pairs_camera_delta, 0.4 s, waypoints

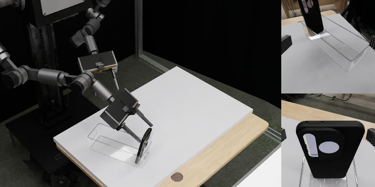R 14 151 1632, 72 69 9, -45 56 -70, 92. L -147 -17 1780, 32 86 -40, -94 22 -27, 92. Base. Camera 1300, 0 -78 -62

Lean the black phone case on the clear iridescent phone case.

R: position x=-42 y=-53 z=-12 rotation rx=+0.3 ry=+0.4 rz=-0.6 | L: position x=+0 y=+0 z=+0 rotation rx=+0.0 ry=+0.0 rz=-0.1 grip=+1 | base forward=+0 left=+0 turn_left=-0.1
